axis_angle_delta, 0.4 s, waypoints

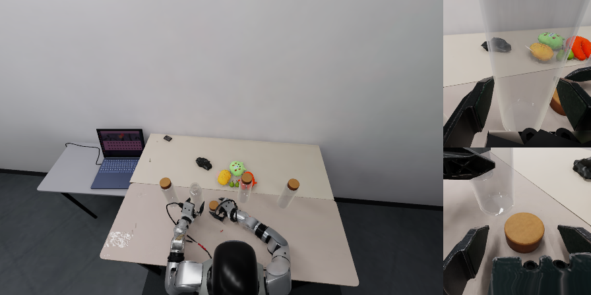R 337 87 30, 45 81 -38, 88 -48 0, 81. L 336 179 82, 94 -29 -15, -29 -96 0, 63. Camera -86 37 1017, 64 3 -77, 6 -100 0

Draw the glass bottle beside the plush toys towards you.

right position: -3.1 -4.8 1.2; rotation: 0.53 -0.20 -0.82 6.2; gripper: 8.2
left position: 0.0 0.0 0.0; rotation: 0.34 -0.14 0.93 0.1; gripper: 2.2
